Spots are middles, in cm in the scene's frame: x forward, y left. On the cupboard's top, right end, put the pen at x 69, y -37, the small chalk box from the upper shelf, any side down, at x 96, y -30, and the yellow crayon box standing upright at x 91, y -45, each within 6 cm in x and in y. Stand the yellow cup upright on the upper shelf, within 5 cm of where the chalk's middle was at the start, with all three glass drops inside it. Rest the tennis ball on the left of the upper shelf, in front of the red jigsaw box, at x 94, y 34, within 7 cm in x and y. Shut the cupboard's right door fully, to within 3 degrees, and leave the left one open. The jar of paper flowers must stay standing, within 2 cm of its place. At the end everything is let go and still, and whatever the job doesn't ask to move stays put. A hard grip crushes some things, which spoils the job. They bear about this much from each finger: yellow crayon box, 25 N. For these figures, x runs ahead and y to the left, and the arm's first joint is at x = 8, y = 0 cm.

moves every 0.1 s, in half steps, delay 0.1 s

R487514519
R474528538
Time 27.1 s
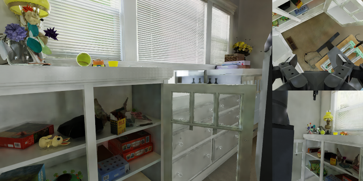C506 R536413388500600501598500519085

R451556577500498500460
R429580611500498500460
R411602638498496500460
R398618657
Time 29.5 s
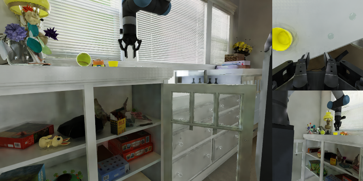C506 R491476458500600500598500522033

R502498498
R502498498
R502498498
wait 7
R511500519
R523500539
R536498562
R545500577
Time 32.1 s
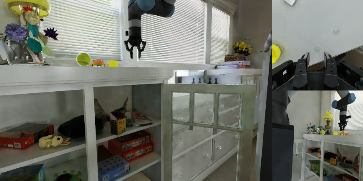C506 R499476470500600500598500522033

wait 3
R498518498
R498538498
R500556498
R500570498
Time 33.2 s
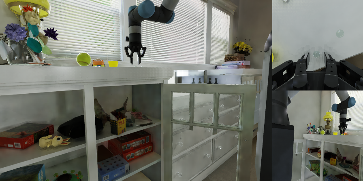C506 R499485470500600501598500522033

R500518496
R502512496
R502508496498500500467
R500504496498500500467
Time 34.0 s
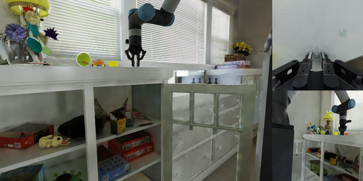C506 R499488470500600500598500522017

R500496500500500500482
R500498500500500500482
R500498500
R500498500
R500498502
R500498500
R500498500
R500498502
hold
R500472502
R500448502
R496420500
R490400501
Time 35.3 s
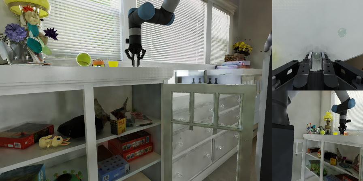C506 R499486470500600499598500522017

R461412492
R433430484
R390454473
R355474463
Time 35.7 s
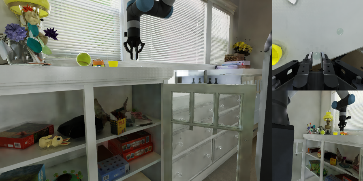C506 R496476469500600499598500522017

R343486460
R343496456
R363512463
R386528467
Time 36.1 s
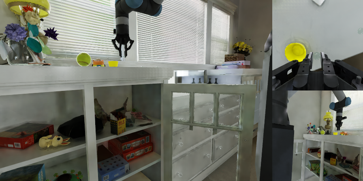C506 R479474465500600500598500522017

R420538477
R449544485
R471536490
R484526495
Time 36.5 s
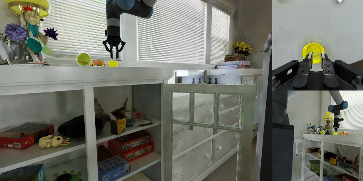C506 R468477462500600499598500522017

R490516497500498500514
R492510499500498500509
R494508498500498500509
R494504498502500500509
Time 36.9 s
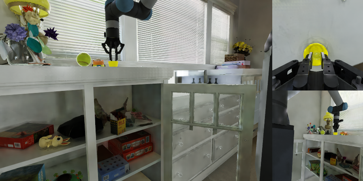C506 R467480461500600499597500522018

R496504498502500500508
R496502500
hold
hold
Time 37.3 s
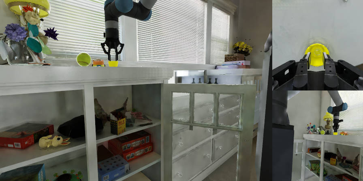C506 R467480461500600500597500522026

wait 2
R504480500
R504460500
R523450511498500500506
R540442524500500500506
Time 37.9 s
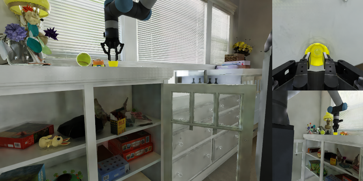C506 R467479461500600500597500522026

R577448547500500500506
R610456565500500500506
R646470585
R671482597
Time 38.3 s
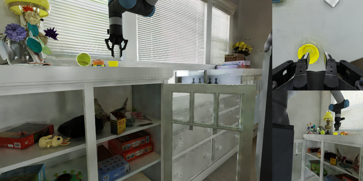C506 R474474465501600500597500523032

R677498599
R673508597
R654514586
R635516576
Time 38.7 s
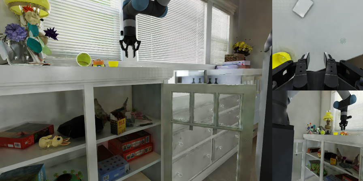C506 R494474477501600499597499523032

R606512559
R581508547
R554504531
R535500520
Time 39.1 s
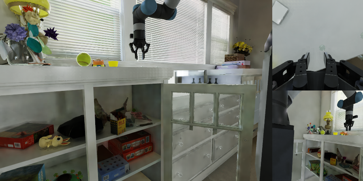C506 R507476484501600499597500523032

R521498511
R512496507
R508496503
R506496504
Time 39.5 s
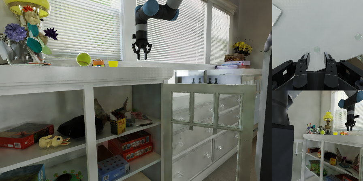C506 R510477486501600499597500523032

R504496502
R500496502
hold
hold
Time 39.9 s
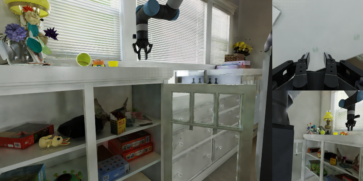C506 R511476486501600500597500522032

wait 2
R496518498
R496538498
R494558498
R494574496
R496572494
R496564494
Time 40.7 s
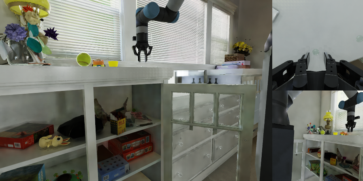C506 R510481487500600500597500522032

R498548494
R498534494
R498524494
R498518494
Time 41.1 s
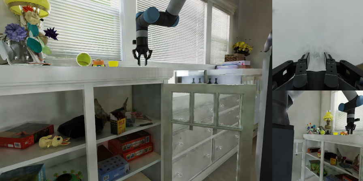C506 R510486487500600500597500522032

R498514494498500500467
R498510494498500500467
R500504496498500500467
R500500498
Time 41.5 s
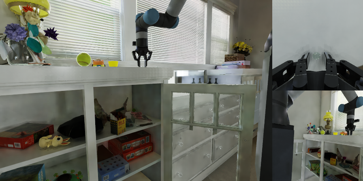C506 R510488486500600500597500522027

R500498500500500500477
R500494500500500500482
R500494500500500500482
R500494500500500500482
R500494500
R500494500
R500494500
R500494500
R500494502
R500496502
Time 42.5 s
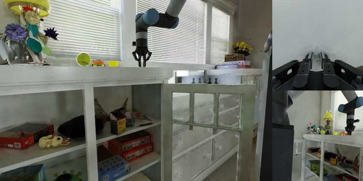C506 R510488486500600499597500522017

R500496502
R500470504
R500444504
R494420500
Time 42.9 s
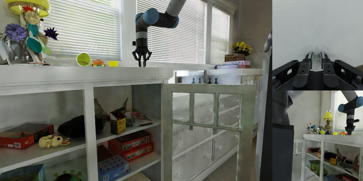C506 R510487485500600499597500522017

R490402497
R463416480
R440434466
R396460442
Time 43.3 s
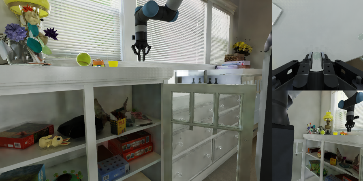C506 R508477485500600499597500522017

R359478421
R334490406
R317498397
R327504401
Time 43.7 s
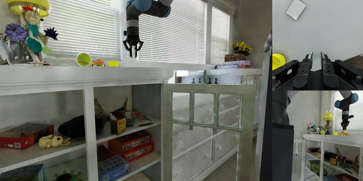C506 R493473476500600500597500522017

R340508408
R369520424
R394532439
R429544458
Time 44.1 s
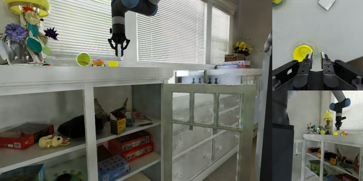C506 R474473465500600500597500522017

R456550473
R475542486
R488532495
R494524498500500500514
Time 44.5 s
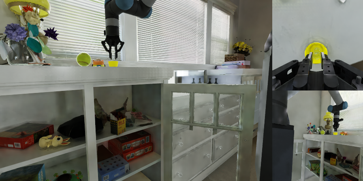C506 R467477461500600500597500522017

R498518500500500500509
R500514500500500500509
R500512500500500500509
R502508498500500500508
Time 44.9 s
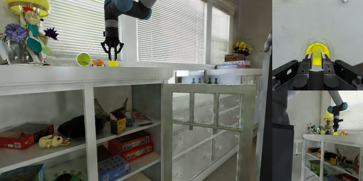C506 R466479461500600500597500523024

R502504498
hold
hold
hold
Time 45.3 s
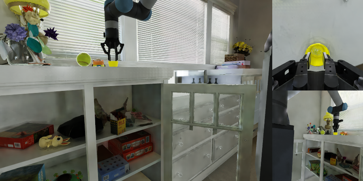C506 R467480461500600500597500523026

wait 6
R500476502
R500456502
R521450515
R540448526
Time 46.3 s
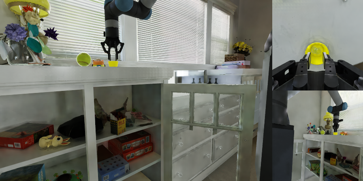C506 R467478461500600500597500523026

R579458549500500500506
R615468569500500500506
R652478589500500500506
R679484603500500500506
